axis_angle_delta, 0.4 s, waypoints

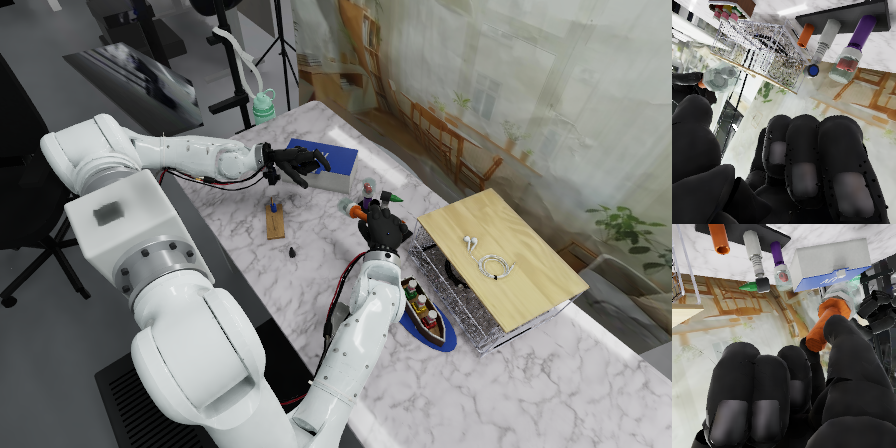R 439 -38 256, 1 93 -37, -94 -12 -33, 15, tips 6 -128 191, 20 -143 182, 11 -119 114, 15 -111 103, 21 -115 96. L 435 166 227, 7 -92 -38, 97 -3 26, 60, tips -48 119 204, -38 187 204, -11 118 119, -7 114 105, 2 117 92. Camera 42 -428 964, 37 47 -80, 79 -61 0

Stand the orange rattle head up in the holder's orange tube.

right position: -0.6 1.6 -1.5; rotation: 1.00 0.05 0.01 13.0; gripper: 0.0; thumb: 0.0 0.0 0.0; index: 0.0 0.0 0.0; ring: 0.0 0.0 0.0; little: 0.0 0.0 0.0
left position: -0.6 -2.2 1.4; rotation: -0.74 -0.45 -0.50 9.3; gripper: 6.2; thumb: 0.1 0.0 0.0; index: 0.1 -0.1 0.0; little: 0.0 0.0 0.0
